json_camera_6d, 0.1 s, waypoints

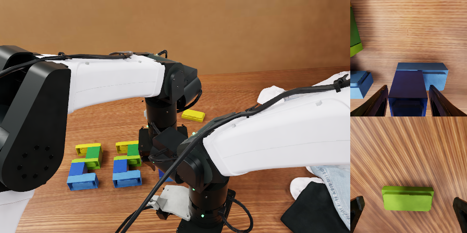R 55 224 515, 4 75 66, 41 -61 68, 93. L -22 111 628, 2 75 66, 100 -6 4, 48. Camera 543, -3 -75 -66
{"right": {"position": [0.055, 0.224, 0.515], "rotation": [-0.912, -0.244, 0.330, 0.409, -0.613, 0.677], "gripper": 0.093}, "left": {"position": [-0.022, 0.111, 0.628], "rotation": [-0.065, -0.655, 0.753, 0.998, -0.057, 0.037], "gripper": 0.048}}

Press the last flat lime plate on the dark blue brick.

{"right": {"position": [0.063, 0.243, 0.524], "rotation": [-0.909, -0.261, 0.325, 0.416, -0.615, 0.670], "gripper": 0.093}, "left": {"position": [-0.019, 0.063, 0.599], "rotation": [-0.071, -0.724, 0.686, 0.993, -0.113, -0.016], "gripper": 0.073}}
